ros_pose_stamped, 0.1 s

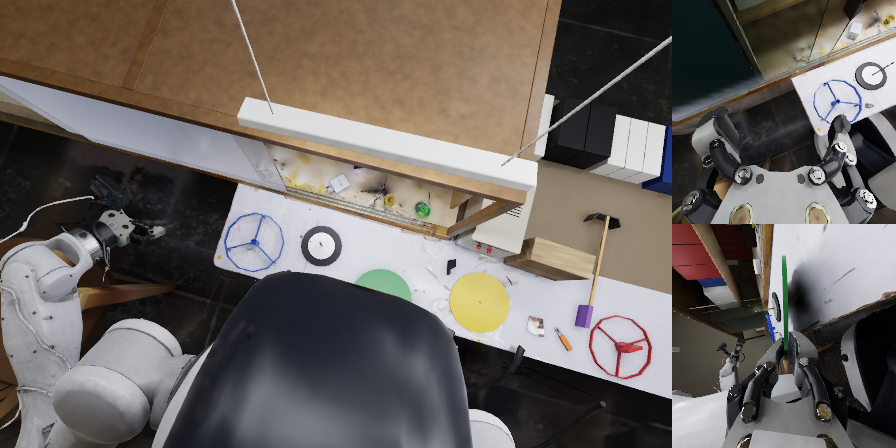R 137 -162 38, 73 60 -33, -26 -21 -94, 6. L 257 447 213, 74 -30 -60, -39 -92 -2, 120. Camera 183 0 1027, 17 4 -98, 25 -97 0
right_pose: {position: {x: 0.1374, y: -0.1624, z: 0.0380}, orientation: {x: -0.736, y: 0.350, z: -0.248, w: 0.524}}
right_gripper: {position: 0.0055}
left_pose: {position: {x: 0.2567, y: 0.4471, z: 0.2134}, orientation: {x: 0.876, y: -0.182, z: 0.440, w: 0.082}}
left_gripper: {position: 0.1202}

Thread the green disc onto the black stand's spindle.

right_pose: {position: {x: 0.1427, y: -0.1634, z: 0.0585}, orientation: {x: -0.740, y: 0.326, z: -0.238, w: 0.537}}
right_gripper: {position: 0.0000}
